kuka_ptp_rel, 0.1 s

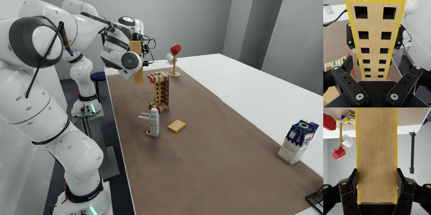R joints 32 -18 22 -136 112 156 64, 339 109 316, 26 90 -35, -96 28 -1, 64. L joints -18 -26 8 -135 -61 92 110, 340 133 356, -26 -87 -42, -96 28 0, 87. Camera 146 -903 647, 28 80 -53, 95 -33 0

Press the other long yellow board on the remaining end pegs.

R: PTP_REL {A1 -0.29, A2 -1.63, A3 -1.47, A4 1.23, A5 -7.07, A6 -1.80, A7 6.64}
R: GRIP(24.1)
L: PTP_REL {A1 0.96, A2 0.69, A3 0.89, A4 1.27, A5 0.55, A6 -1.31, A7 -3.63}
